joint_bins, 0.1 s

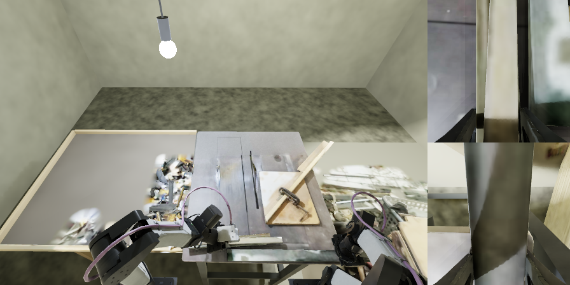R joints -35 66 23 -42 9 54, 114 -421 14, -1 -17 -98, -100 0 1, 40. L joints -50 92 31 4 23 29, 160 19 20, 2 -63 -78, -100 -6 1, 33. Camera -84 65 869, 68 1 -73, 1 -100 -1

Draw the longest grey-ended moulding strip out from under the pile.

128 128 128 128 128 127 0 128 130 127 130 128 128 66
